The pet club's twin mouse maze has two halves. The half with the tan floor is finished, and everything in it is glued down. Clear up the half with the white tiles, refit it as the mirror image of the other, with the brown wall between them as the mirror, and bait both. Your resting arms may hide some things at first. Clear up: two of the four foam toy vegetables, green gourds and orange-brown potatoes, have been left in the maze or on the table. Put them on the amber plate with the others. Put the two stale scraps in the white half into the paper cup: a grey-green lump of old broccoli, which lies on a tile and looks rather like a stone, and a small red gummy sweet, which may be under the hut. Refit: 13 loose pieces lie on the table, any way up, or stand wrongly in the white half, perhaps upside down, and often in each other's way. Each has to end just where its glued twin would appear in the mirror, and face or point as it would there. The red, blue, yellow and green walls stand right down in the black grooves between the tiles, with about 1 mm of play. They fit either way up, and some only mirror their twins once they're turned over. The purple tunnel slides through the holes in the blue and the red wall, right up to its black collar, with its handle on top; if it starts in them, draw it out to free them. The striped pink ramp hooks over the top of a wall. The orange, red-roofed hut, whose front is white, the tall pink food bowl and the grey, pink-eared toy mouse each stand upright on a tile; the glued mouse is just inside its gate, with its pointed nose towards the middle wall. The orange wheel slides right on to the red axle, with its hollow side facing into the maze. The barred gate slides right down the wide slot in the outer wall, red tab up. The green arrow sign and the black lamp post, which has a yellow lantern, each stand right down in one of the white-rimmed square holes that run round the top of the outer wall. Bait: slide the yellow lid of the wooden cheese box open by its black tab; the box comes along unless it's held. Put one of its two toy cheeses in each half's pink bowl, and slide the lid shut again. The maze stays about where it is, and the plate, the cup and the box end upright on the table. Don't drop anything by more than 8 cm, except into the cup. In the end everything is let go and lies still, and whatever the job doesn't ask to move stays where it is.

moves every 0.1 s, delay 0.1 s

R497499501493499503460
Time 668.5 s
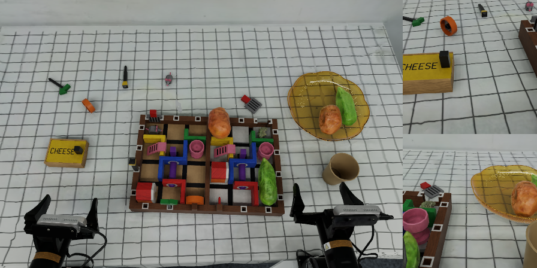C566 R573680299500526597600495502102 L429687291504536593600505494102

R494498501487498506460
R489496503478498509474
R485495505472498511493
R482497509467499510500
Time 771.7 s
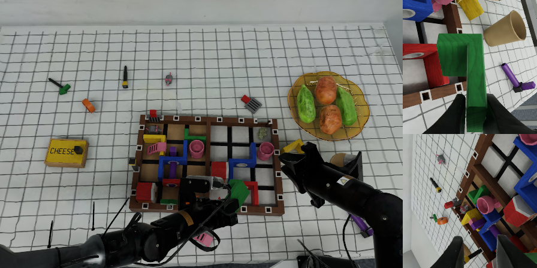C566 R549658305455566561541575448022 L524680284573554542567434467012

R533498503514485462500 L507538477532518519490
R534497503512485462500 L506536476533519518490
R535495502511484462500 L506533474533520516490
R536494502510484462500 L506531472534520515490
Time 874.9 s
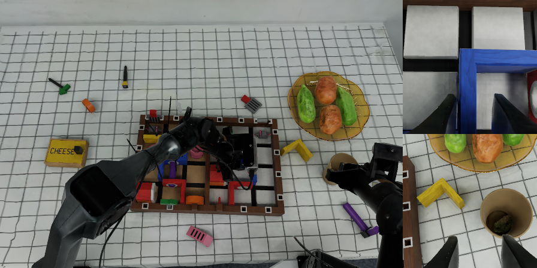C566 R592670302516583553595502468029 L528702320552586496499496400024

R552545467484536507500 L454437530505480498500
R546544459485536507500 L443439533506475497500
R542544454485536507500 L438442533506473498500
R535543449485536508500 L434446527506472498500
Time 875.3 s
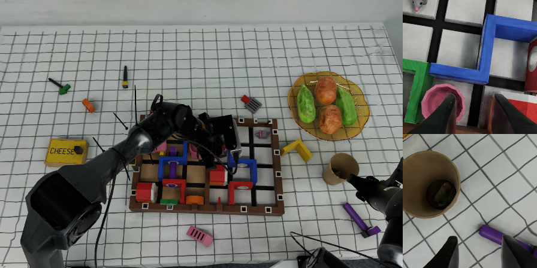C566 R607685289526593528574500433029 L510686326550586509523497403024

R529543445485535509500 L433447522506472498500
R518540458489526506500 L430450516506471497500
R510538472493516503500 L429451512507470497500
R504525487497507501500 L427455506508469497500
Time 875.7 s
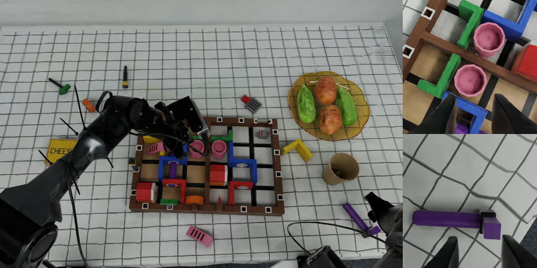C566 R613698277524597509553495415029 L487675327544586524551498414024

R503512494499503500500 L426457502508469497500
R501504497 L425461495508468497500
R500502498 L425463491509467497500
R500502498 L426468484509465496500
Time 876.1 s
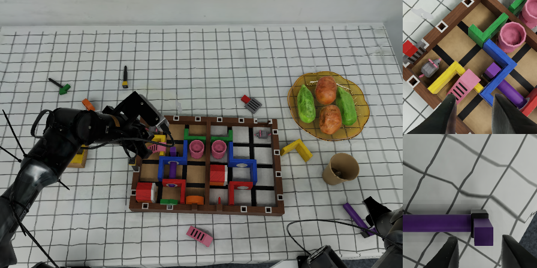C566 R614699277525596509552494415029 L463667322533585540577500436024

R499502497 L426471480510465496500
R499502498 L428476474511464496500
R499501498 L429480470511463496500
L433485466512462496500
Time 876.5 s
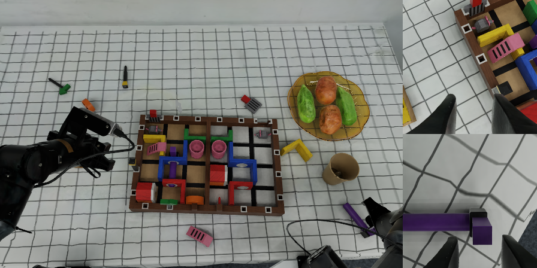C566 R614700276525597508552494415029 L443664312519583553594501465024

L436489463513462496500
L449491468513468497500
L460492475512474498500
L476489489510484499500
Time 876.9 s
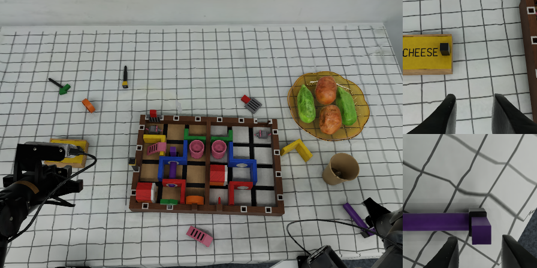C566 R614700276525597508552494415029 L427666299501579562600499500024

L486486498509491500500
L493484504508496501500
L495484505508497501500
L496484506508497501500
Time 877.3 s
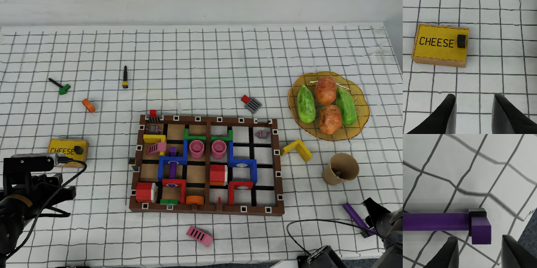C566 R614700276525597508552494415029 L424666296497577563600498506024

L496484506508497501500
L497485506507498501500
L499487505506500500500
L500491504504500500500
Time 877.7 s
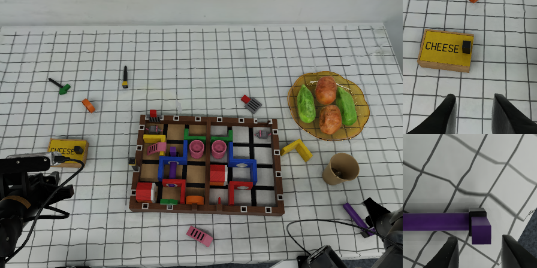C566 R614700276525597508552494415029 L423663297495574567600499509024

L500495502
L501498501
hold
hold
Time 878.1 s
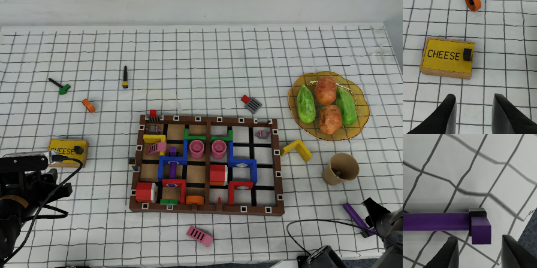C566 R614700276525597508552494415029 L423662298495573568600499508024

hold
R502508500
R504516500501501500500
R506521501
R508521503
R507513504
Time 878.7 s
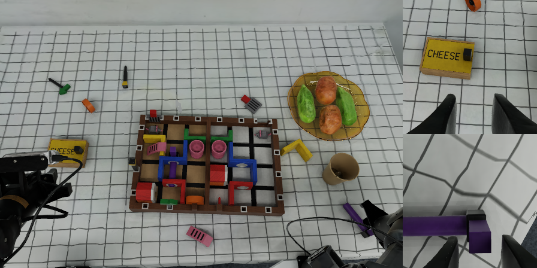C566 R615706276524597508550495414029 L423662298495573568600499509024

R505506503
R503502502
hold
R501500501501500500471
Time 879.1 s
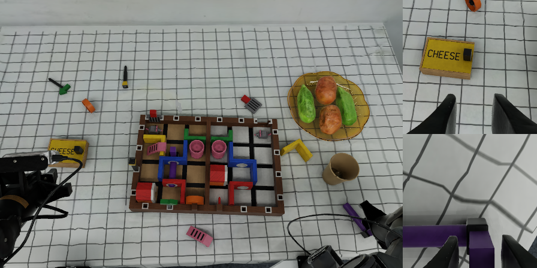C566 R615708276524597508551495414029 L423662298495573568600499509024

R501500501501500500471
R501500501500500500485
R500500502500500500487
R500500502501500500487
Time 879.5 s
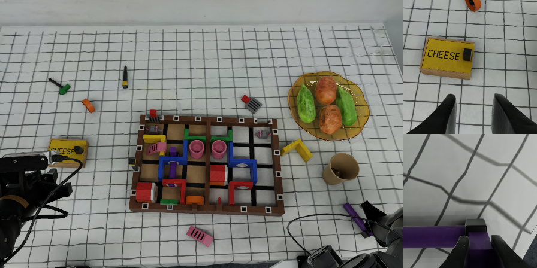C566 R616708276524597508551495414014 L423662298495573568600499509024

R500499501501500500487
hold
hold
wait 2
R502486501
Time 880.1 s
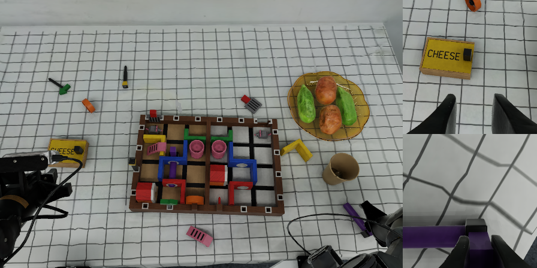C566 R616708276524597508551495414014 L423662298495573568600499509024

R504473502500500498490
R507450503501500497490
R508433503503500495490
R502424508503494496490
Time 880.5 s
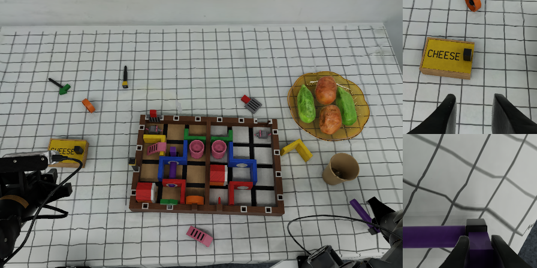C566 R618696278527596510551495414014 L423662298495573568600499509024

R494423512502488497490
R489438525500477498490
R486453536498469499490
R484471544497463500490
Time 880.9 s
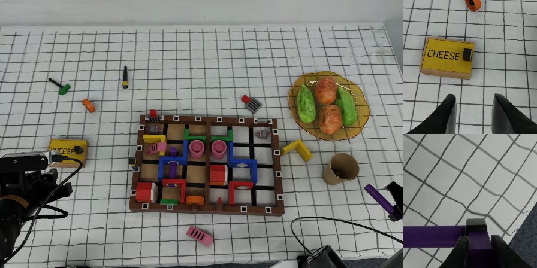C566 R616673287527594519571494430014 L423662298495573568600499509024

R484482548497462501490
R481492550496461502490
R479495551496461501490
R474497551497461500490
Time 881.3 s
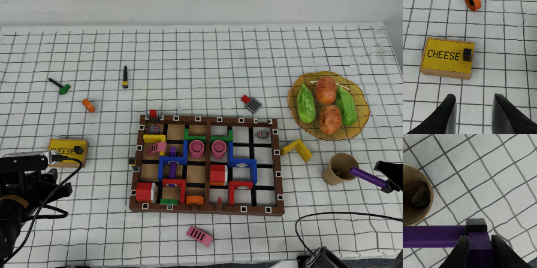C566 R611671304516596524594493467014 L423662298495573568600499509024

R471497551497461500490
R466499550498461500490
R463500549498461500490
R458501547498461500490
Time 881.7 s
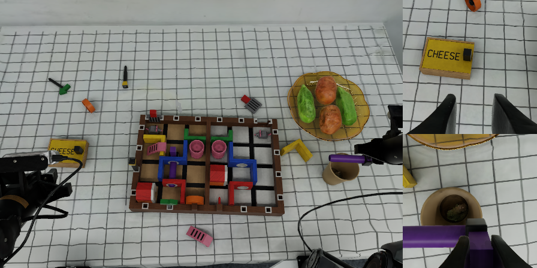C566 R601672318506597526600493505014 L423662298495573568600499509024

R455502546499461500490
R450504542499461500490
R447505540499461500490
R442507536500461500490
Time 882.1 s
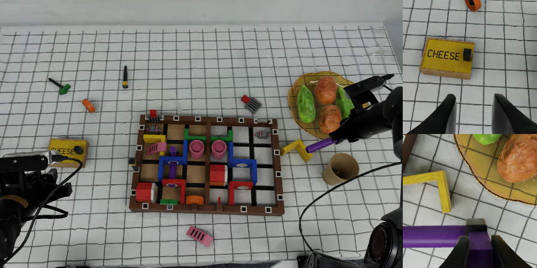C566 R586675333494597524588493548014 L423662298495573568600499509024

R439508533500460500490
R435509528500460501490
R433510526501461501490
R429512520501461501490
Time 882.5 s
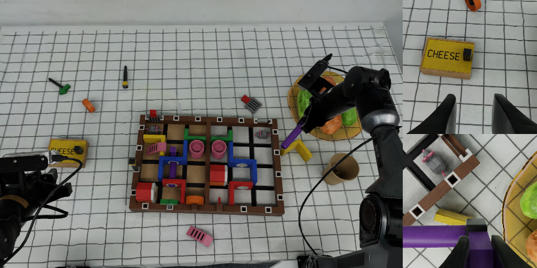C566 R565679343484597519558494581014 L423662298495573568600499509024

R427513516501461501490
R426514510501461502490
R426516506501462502490
R447520501497472502490
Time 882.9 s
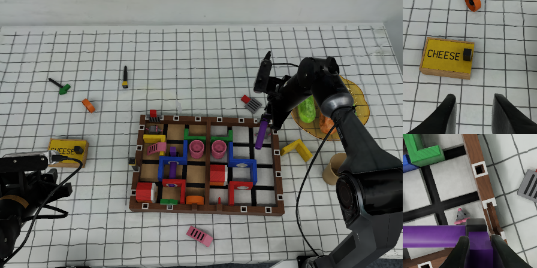C566 R539687347475596509514494599014 L423662298495573568600499509024

R467524498494482500490
R486515498495491500490
R496505498497496500490
R498497498
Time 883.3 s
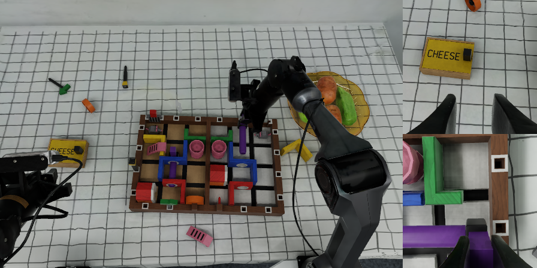C566 R533694347475597502503498600015 L423662298495573568600499509024

R498494498
R499494498
R499494498
R499495498
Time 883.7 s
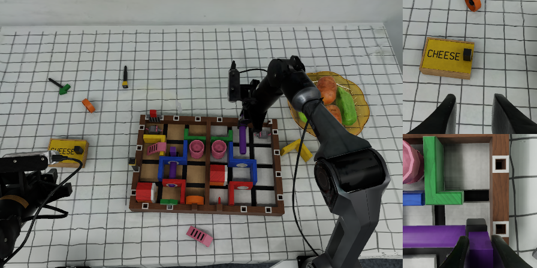C566 R533693347474597502503499600015 L423662298495573568600499509024

R499497498
R500498499
hold
hold
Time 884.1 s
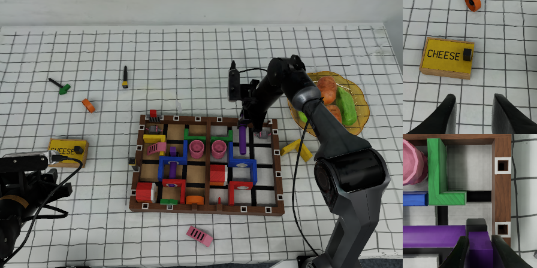C566 R533693347474597501502499600015 L423662298495573568600499509024

hold
R501500499
R501502499
R501508500
R501515500
R501520500
R501522502
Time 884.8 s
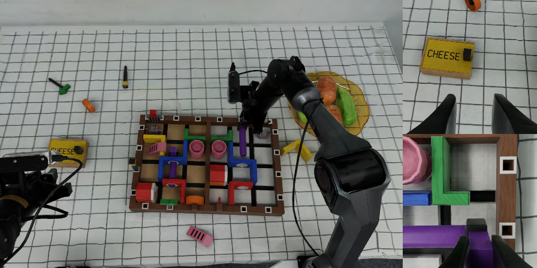C566 R533695346474597501501500600015 L423662298495573568600499509024

R501522500
R501521498
R501516498
R500511499
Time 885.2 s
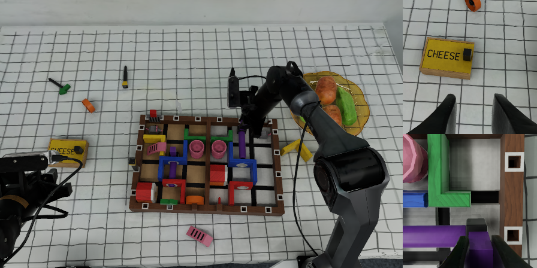C566 R533699345474597501502499600015 L423662298495573568600499509024

R500508500
R500507500
R500507500
R500507500
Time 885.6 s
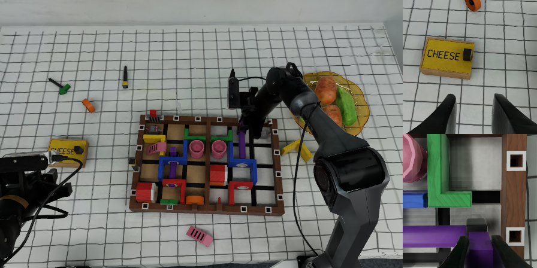C566 R533700345474597501502499600015 L423662298495573568600499509024

R500506500
R500505500
R500502500
hold
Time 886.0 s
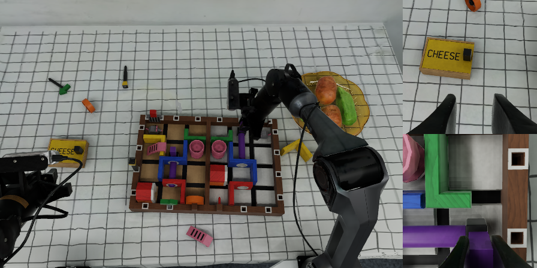C566 R533701345474597501502499600015 L423662298495573568600499509024

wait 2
R500501500
R500502500
R500502497
R499502494
R499501493
R499499492
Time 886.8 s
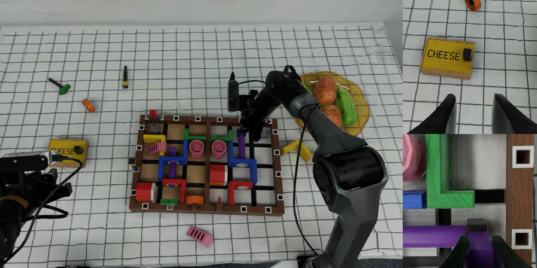C566 R533702345474597501503499600015 L423662298495573568600499509024

R500499490
R500499489
R500499489
R500499488
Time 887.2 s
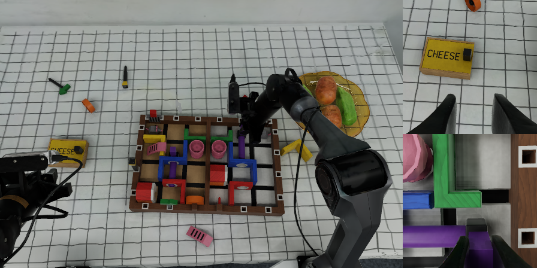C566 R533702343474596503503497600015 L423662298495573568600499509024

R499500488
R499501486
R499501486
R500500488
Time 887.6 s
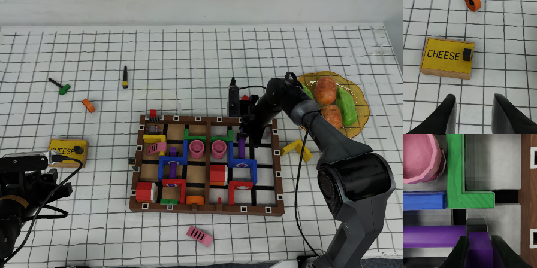C566 R533702339474597502503499600015 L423662298495573568600499509024

R500500489
R500499490
R500499491
R500500490
